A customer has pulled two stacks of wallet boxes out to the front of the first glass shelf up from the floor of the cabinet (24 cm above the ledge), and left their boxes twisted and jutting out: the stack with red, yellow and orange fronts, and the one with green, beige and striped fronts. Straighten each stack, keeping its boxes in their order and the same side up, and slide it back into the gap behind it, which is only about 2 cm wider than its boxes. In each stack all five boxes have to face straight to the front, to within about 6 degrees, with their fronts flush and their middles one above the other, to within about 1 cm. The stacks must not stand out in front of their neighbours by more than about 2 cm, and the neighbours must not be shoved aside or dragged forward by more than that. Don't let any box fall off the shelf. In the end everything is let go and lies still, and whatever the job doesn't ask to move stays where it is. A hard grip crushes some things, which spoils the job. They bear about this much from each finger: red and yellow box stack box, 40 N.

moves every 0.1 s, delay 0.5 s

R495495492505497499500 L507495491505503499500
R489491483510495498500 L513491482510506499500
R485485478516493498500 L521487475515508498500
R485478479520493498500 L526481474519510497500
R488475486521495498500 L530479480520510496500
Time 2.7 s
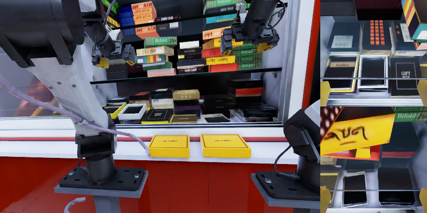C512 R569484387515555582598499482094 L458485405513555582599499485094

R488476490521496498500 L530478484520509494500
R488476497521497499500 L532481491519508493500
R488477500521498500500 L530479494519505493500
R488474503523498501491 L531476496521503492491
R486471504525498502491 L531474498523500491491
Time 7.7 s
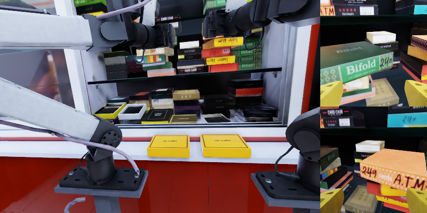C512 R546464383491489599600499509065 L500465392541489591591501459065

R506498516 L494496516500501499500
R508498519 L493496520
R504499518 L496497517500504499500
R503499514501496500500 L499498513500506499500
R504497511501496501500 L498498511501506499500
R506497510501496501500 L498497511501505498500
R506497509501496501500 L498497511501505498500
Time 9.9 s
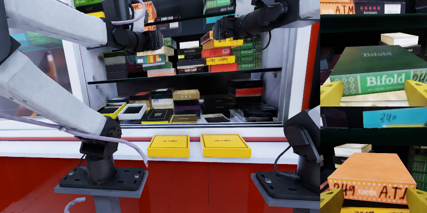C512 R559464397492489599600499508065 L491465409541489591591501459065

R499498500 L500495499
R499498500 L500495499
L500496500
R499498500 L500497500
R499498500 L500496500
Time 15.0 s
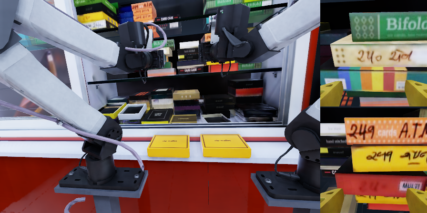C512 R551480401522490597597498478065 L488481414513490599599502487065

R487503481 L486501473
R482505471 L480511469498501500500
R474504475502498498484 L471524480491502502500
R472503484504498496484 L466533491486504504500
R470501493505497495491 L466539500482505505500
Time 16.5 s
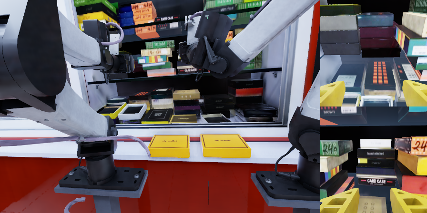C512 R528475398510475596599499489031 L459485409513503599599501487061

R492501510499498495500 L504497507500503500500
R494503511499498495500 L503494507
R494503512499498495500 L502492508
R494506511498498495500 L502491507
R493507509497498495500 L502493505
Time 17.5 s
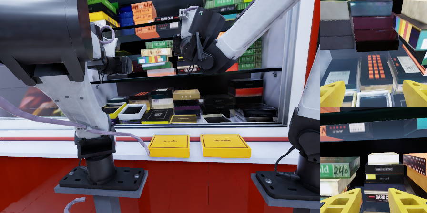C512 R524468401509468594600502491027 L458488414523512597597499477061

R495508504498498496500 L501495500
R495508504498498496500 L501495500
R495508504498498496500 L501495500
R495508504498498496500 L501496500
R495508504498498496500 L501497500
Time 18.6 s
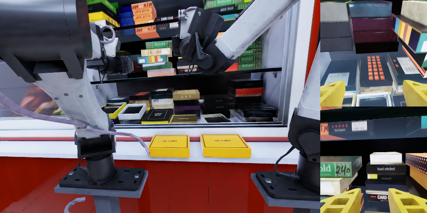C512 R523469402507469595600500493027 L458487415524512596597499476061

R500502500
R500502500
R500502500
R500502500
R500502500
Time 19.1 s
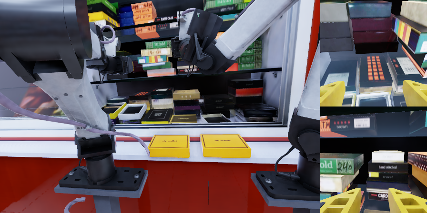C512 R522470403506470595600499493027 L458487415524511596597499476061

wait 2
R503500512502500499500 L500499511
R506498523505500499500 L501498523
R507496534507500500504 L502496533
R505491536509498501500 L501500538
R503485536510496503500 L501501538
R503483537511496504500 L502498538
R502484529509496504500 L501493531503498500500
R501487530508496503500 L501494533502498500500
R502488532508496502500 L501497535
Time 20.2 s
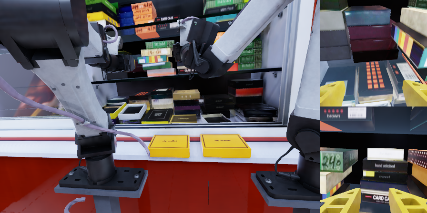C512 R525473412508469595599494490029 L460486422526511596597500474061

R502488530508496503500 L501499532
R502492527506497502500 L501502528
R501492522506497502500 L500502525
R498491515505497502506 L503501517
R497493508504498502506 L505502510
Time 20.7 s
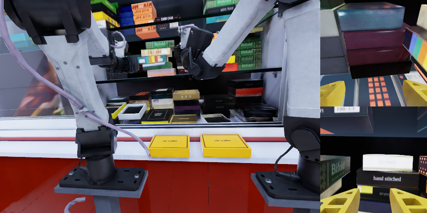C512 R527470428507462592599496490031 L462486437526512596597500474061

R492495502503498502513 L511504502
R489495501503498502511 L516505500
R486496502502499502508 L519506498
R483496501502499502500 L522506497
R481497500 L519506496
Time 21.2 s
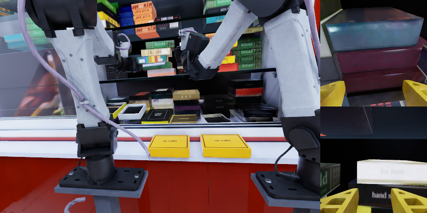C512 R528469438506459591600496492036 L464485446525511596597501474061

R481499500 L517506495
R484499499 L514507495
R483499498 L514507495498503499500
R484501495500496499500 L514507494498505499500
R486502493500496499500 L513508494498506499500
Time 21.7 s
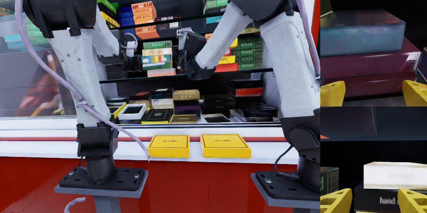C512 R526468439506457590600498492048 L469485446522511597597501477061

R495509485495495499500 L507512495496506500500
R504516477490495500500 L502516496495506500500
R504521476485496500500 L501517496495506500500
R504515479484497503500 L500517496495505500500
R501517485481499505500 L500517497495504500500
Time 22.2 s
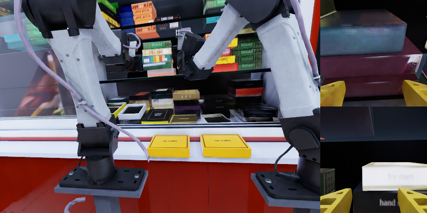C512 R527468440510457590599500488048 L469485447518511598598501482060

R500529488476500504500 L500517497495503500500
R501537491472501503500 L500517497495502500500
R503541492471502503500 L500517497495502501500
R504538492473502503500 L500517497495502501500
R503531492476502503500 L500517497495502500500
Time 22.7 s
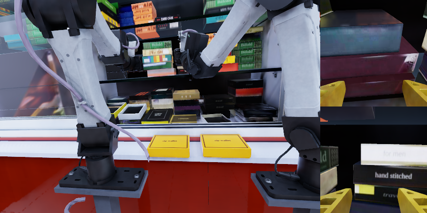C512 R527475434506471596600496493048 L469485446522511597598500478060

R502516494484502503500 L500517497495502500500
R502504496490502503500 L500517497495502500500
R504492505496502504500 L500517497495502500500
R505484515500502504500 L500517497495501500500
R499484514502501503500 L506517497495501500500
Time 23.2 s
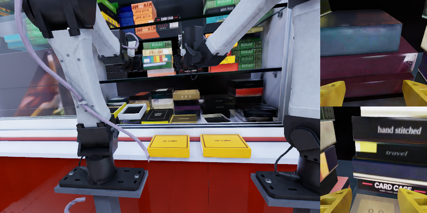C512 R527488432505504600600496495048 L469485446522511597597501477060

R494490510501501502500 L511516496495501500500
R487499505 L515516496495501500500
R483500503 L520516495495501500500
R484499502 L517516495495501500500
R482499500 L512516495495501500500
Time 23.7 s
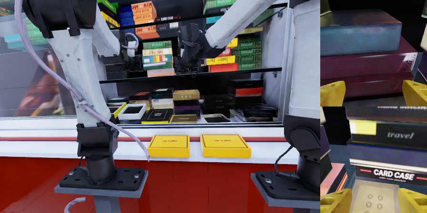C512 R528490433506516598600496494048 L470485446523511597597500477060

R481499499501497502500 L513515495495503500500
R481498499501496502500 L513515495495504500500
R489498497501495501500 L504514495495505501500
R497497495501495501500 L494513495495505501500
R501497491501495501500 L491514487495505501500
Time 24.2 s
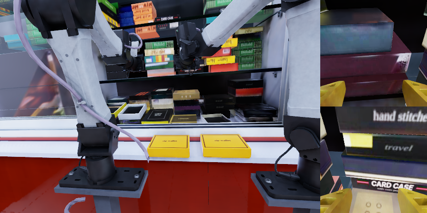C512 R528489436511517598599497489048 L472485446520511597598500480060

R504497487501495501500 L490513480496504501500
R502494476502496501500 L491512467497503500500
R499491468503498501500 L494512459497502500500
R498490463504500501500 L494513456497502500500
R495489459504501502500 L497513455496500501500
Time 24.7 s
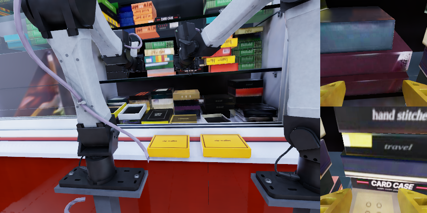C512 R528490436511517598599497489048 L471486446521512597598500479060

R498490459504502502500 L499514456495499501500
R502491460503503502500 L501517457493498501500
R504491458503504502500 L505518460492497501500
R505491455502505502500 L510521461491495501500
R507493463502505502500 L508524471490494501500
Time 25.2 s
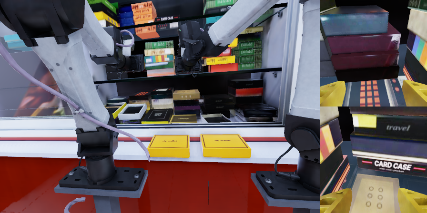C512 R526492425504519598600496497048 L467485430523510597597500477060

R510493471502505501500 L514529480487493501500
R513495479502505501500 L520532488485491501500
R513497483502505501500 L520533493485491502500
R512495485504502501500 L519528494486490503513
R513494488506500501500 L515522496488487503513
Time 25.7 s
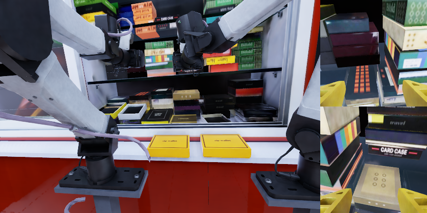C512 R523489410502517599600497498048 L472481414525508597597502475060

R513492489507499501500 L517516496490488502507
R509489492508499502500 L512512497492489502500
R511484492512496503500 L505509500494489501500
R513483492515494503500 L503507501496490501500
R514483492515493503500 L503505501497492501500
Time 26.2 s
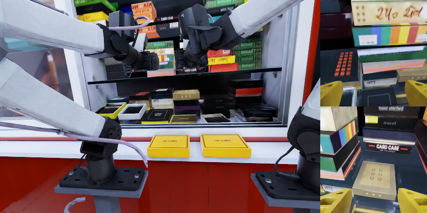C512 R526489404503516599600496497048 L485488407525520595597500474069

R511479493515493504500 L500501505498493500500
R507478495514493504500 L497499509498494500500
R506481495513494504500 L497498510499495501500
R506483495512494503500 L497498510499496501500
R507484495511494503500 L497499510499496501500
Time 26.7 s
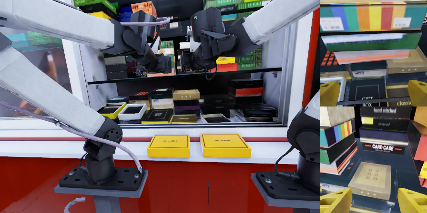C512 R530489400499509600600495501048 L494493406520529594598501479072

R508484495511494503500 L498497511500496500500
R506485494510495503500 L499497509
R502487494508496503500 L498497507
R500489495506498502500 L497497505
R501490496505499502500 L497497504
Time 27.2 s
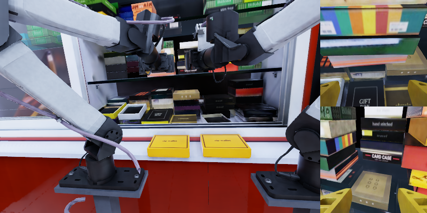C512 R534487400492497600600497508048 L496492409517530594598501482072

R503492496504500502500 L498497503
R503492496504500502500 L498498503
R503493496504500502500 L498498503
R503493496504500502500 L498499502
R503493497504500502500 L498499502
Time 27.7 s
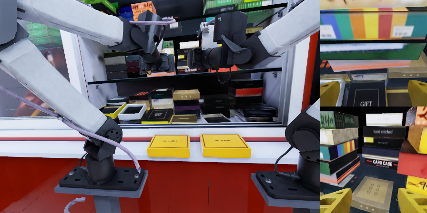C512 R534485399488492599599497512048 L496492410516531594598501483072

R503494497504501502500 L498499502
R504494497503501502500 L498499502
R504495497503501501500 L498499502
R504496497 L498499502
R504496497 L499499502
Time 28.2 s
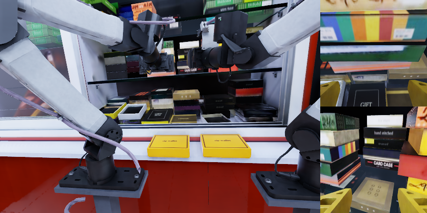C512 R534484399487491599599498513048 L496492410516530594599501483072

R504496497503501501500 L499499502
R504496497503501501500
R503495497502501502500
R503494497502501502500
R503494497502501502500
R503494497502501502500
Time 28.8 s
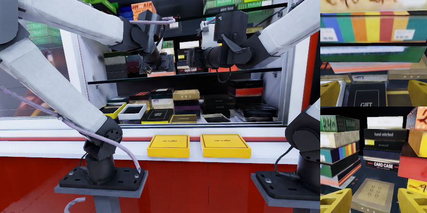C512 R534484399487490599599498513048 L496492411516530594599501483072

R503495498502501502500
R503495498
R503495498
R503496498
R503496498
R503496498
R503496498
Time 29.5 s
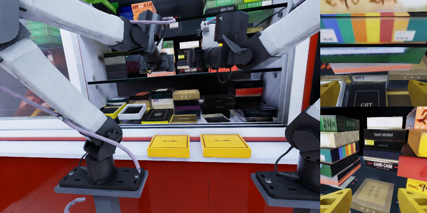C512 R534484399487490599599498513048 L496491411515530594599501484072

R514493496503502502500 L502506507494501501500
R526490495504503502500 L504513515487501502500
R536488493505504501500 L505513519487501502500
R536490493505503501500 L506515516489503502500
R532494493503502499500 L505515515492504502500
R530499494502501498500 L504512518494503502500
R531500493501501498500 L505510524496503502500
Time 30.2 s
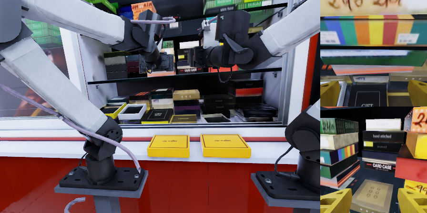C512 R536483399488488599599498512048 L495491413513531594599501486072

R532501492502501499500 L506509527497504502500
R533501492502501499500 L508506532500504501500
R533502492502500500500 L510502535503504500500
R520504495 L510500526504504500500
R518503494501497500500 L510499527506504500500
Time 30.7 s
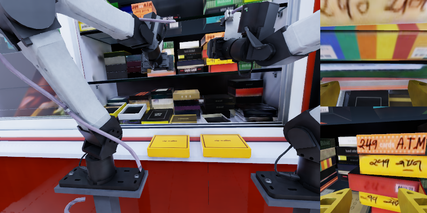C512 R554476396498479598600500502048 L496492422512539591599500487072

R521503494501498500500 L511497530507504499500
R528502493502500501500 L511495534507504499500
R526501494502499501500 L510495534507504499500
R514499496501496501500 L509494527506504499500
R508494498502495501500 L508495522504504500500
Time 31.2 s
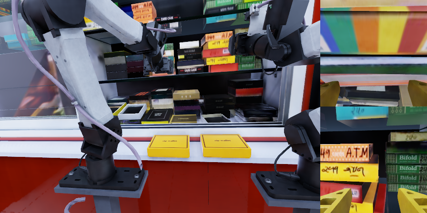C512 R570473392506473596600499494048 L497495434511540591599501488073

R503493507502495501500 L508496517503504500500
R503490514502496501500 L507497514502504500500
R503489515502497501500 L506498509502504500500
R502484510504498500500 L506499507502503500500
R501482502505498500500 L504498495503503500500
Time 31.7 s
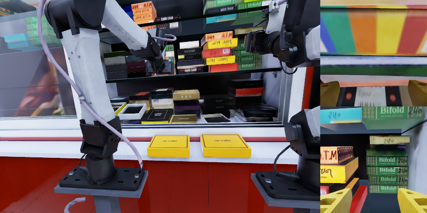C512 R583473389510471595599499489048 L499496446512535593599500487073

R499481498506499499500 L503497484505503500500
R500482498506499500500 L503486483512503499500
R499485498505499500500 L501474483519503498500
R499486499504499500500 L503468494520502498500
R500487499504500500500 L505471503518502498500
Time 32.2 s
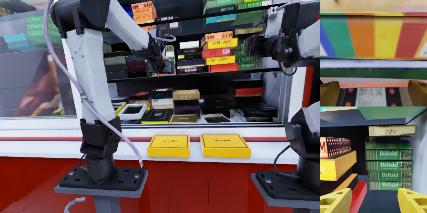C512 R585476395508476597600500492048 L499495448512534593599500487073

R500488499504500500500 L506481509513502499500
R500488499504500500500 L506492511509502500500
R500489499503500500500 L507501511505502502500
R500489499 L506503509503502502500
R501489499 L505503506501502502500
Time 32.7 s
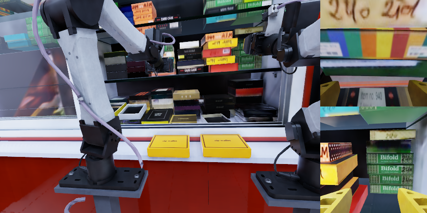C512 R584474395507474596600500493048 L498488446514517598599499486073

R501490499 L504504504
R500490499 L503506493
R500490499 L503509481502502502500
R501490499 L503510466503502502500
R500490499 L502508454504502502500
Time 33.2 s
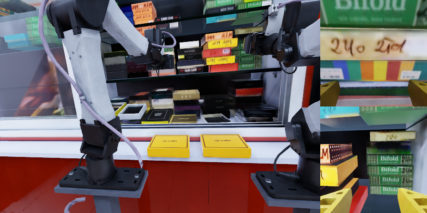C512 R584474395507473596600500493048 L500484449514508599599499486073

R500490499 L503499456505502501500
R500490499 L505491457508502500494
R500490499 L506492457509503500494
R501490499 L508497460507503501500
R501491499 L510495460508504501495
R501494500 L512491460509504500495
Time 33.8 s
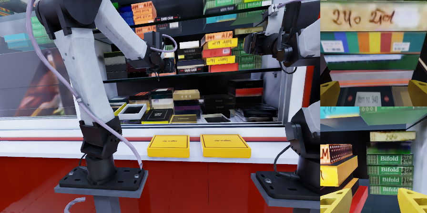C512 R584474395507473596600500493048 L500488438516507599599500484073

R501496500 L513492461509504500500
R501497500 L515491462510503500500
R501497500 L516491463511502500500
R501497500 L514494468509501501500
R501497500 L517492470510499501500
